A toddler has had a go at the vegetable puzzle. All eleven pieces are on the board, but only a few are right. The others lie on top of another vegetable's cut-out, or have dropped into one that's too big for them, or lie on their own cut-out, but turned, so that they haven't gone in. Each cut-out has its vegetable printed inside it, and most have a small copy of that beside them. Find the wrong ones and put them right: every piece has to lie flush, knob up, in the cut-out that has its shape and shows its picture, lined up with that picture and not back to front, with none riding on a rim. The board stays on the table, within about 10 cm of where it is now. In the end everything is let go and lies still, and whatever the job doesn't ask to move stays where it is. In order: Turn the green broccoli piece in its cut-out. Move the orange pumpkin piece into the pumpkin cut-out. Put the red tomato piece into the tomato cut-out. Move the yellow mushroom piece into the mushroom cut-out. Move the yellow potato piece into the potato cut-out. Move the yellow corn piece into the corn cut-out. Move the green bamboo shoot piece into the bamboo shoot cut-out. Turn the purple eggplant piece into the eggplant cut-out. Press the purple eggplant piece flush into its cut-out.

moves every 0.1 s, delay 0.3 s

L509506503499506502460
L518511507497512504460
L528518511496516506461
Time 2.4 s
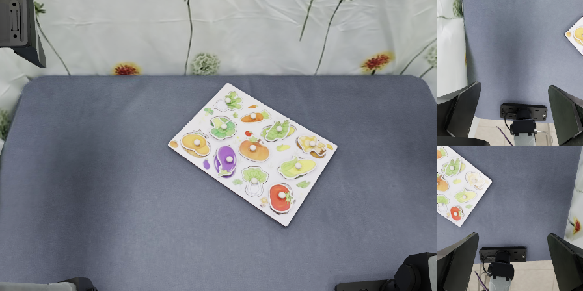C560 R586571329498589545600500504087 L437569319494587548600502508079

L531520515497516507485
L524518515498513508491
L523518516499511508500
L524520518499510508500
L526523519498510507500
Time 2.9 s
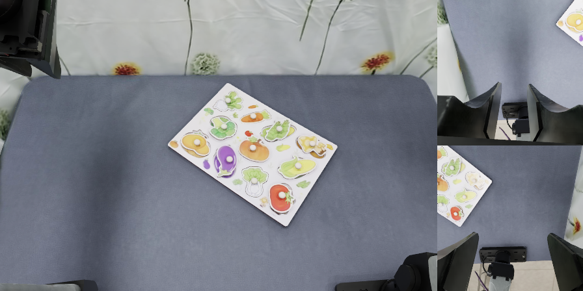C560 R586571329498589545600500504087 L449576321501590543599504489033

L527525520498510507500
L527525521498510506500
L528524519498510506500
L529525519498510506500
L530526519497510506500
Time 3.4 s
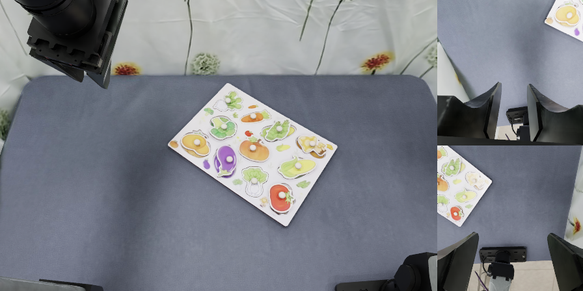C560 R586571329498589545600500504087 L462584326502592538595510472033

L529526518497510506500
L529527518497510506500
L529526518497510506500
L528525517497511506500
L529525518497512506500
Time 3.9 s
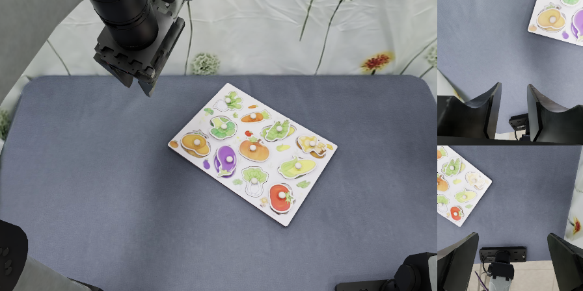C560 R586571329498589545600500504087 L475595331504595532589511457033

L530523520498512505500
L530520521499512504500
L529521520499513504500
L529523519497513504500
L529524517497513504500
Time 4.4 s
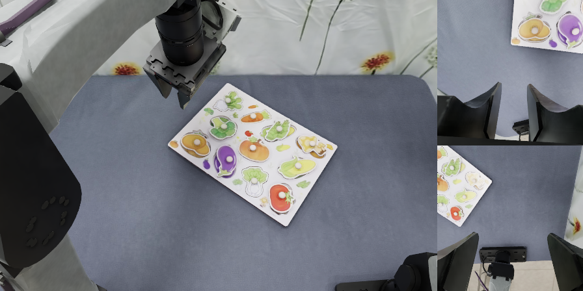C560 R586571329498589545600500504087 L489608336503597522580511442033

L530527516496514503500
L529529513495514503500
L528529513494514503500
L519519509496510502500
L515518505495510501500
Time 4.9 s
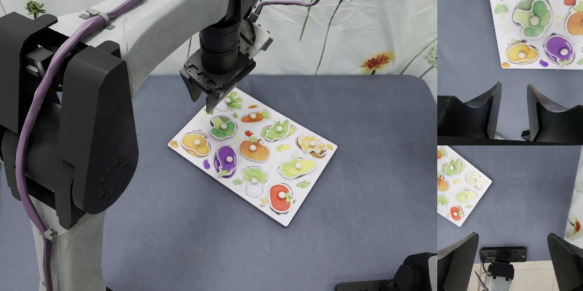C560 R586571329498589545600500504087 L498618342501599517571511430033

L512516502494510501500
L514518503494510501500
L513520499493510501500
L510517495493509501500
L508513495493508501500
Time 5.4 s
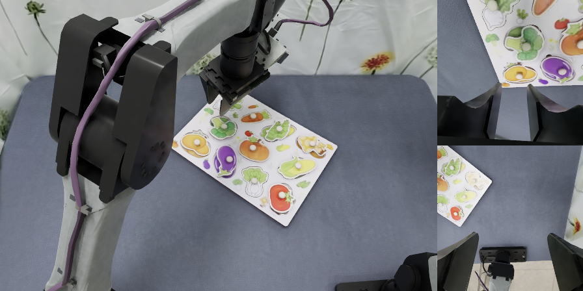C560 R586571329498589545600500504087 L504626347501599514563510423033

L507510496493508501500
L505510495492509501500
L503512491490509502500
L501512488489509503500
L501511488489508503500
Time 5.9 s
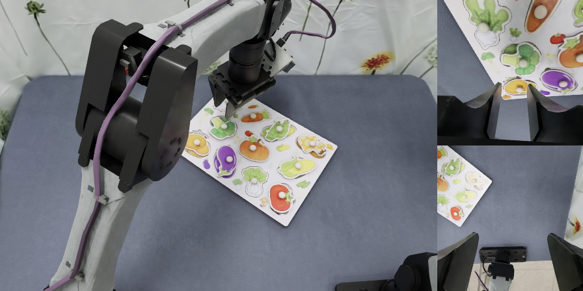C560 R586571329498589545600500504087 L507631349502599511557508418033

L499507487491506502500
L499504486492505502500
L499502486492504502500
L499502486493503502500
L499502486493502502500
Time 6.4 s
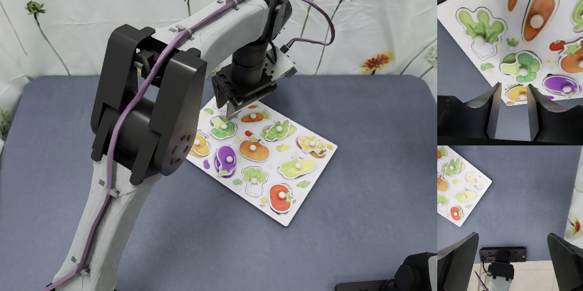C560 R586571329498589545600500504087 L508634349502600507552505415033

L499503488494502502500
L499503491495501502500
L499502495497501501500
L499500498
hold
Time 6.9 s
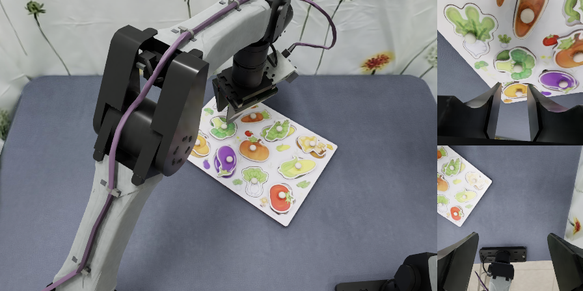C560 R586571329498589545600500504087 L508635346500600501549501413033

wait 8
L500506502
L500511502
L500515502
L500517503
L501518503
L501518504
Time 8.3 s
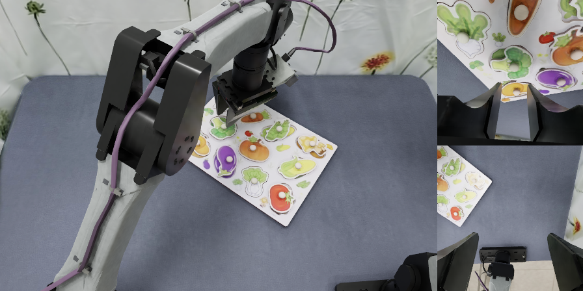C560 R586571329498589545600500504087 L508636345499600500549500413033

L501519503
L501519503
L501518504
L501516503
L500514503
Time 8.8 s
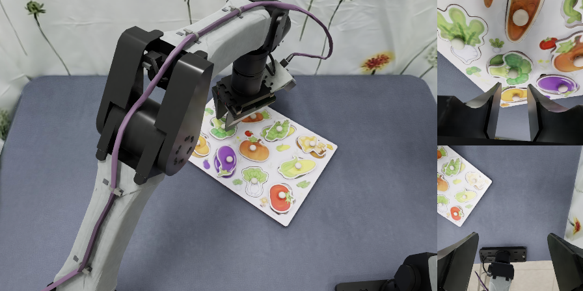C560 R586571329498589545600500504087 L508639345500600500549500413033

L500513502
L500513502
L500513501
L500512501
L499511501
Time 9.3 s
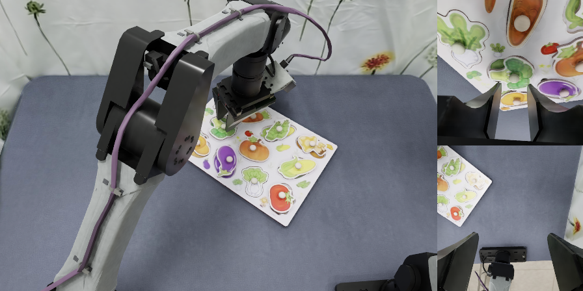C560 R586571329498589545600500504087 L508640346500600501549501413033

L500507502
L500504502
L500501501
hold
hold
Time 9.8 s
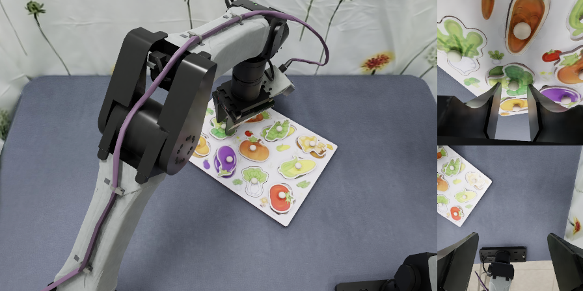C560 R586571329498589545600500504087 L508643346500600501549501413033

hold
L499499499500499500467
L499499499500499500467
L500499499500499500484
L500499499500500500488
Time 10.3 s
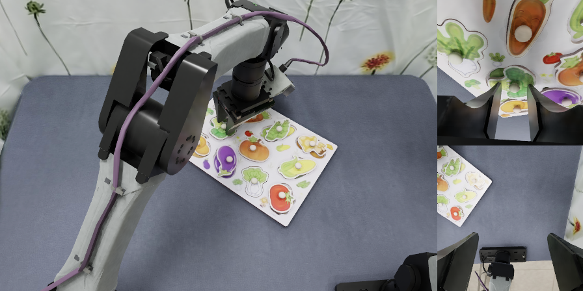C560 R586571329498589545600500504087 L508643346500600501549501413016

L500499499500500500488
L499499500500499500488
L499493500
L500487499
L500482500500495501490
L499476500501491502490
L499477500501473502490
L497484498500456502490
L496491496499443502490
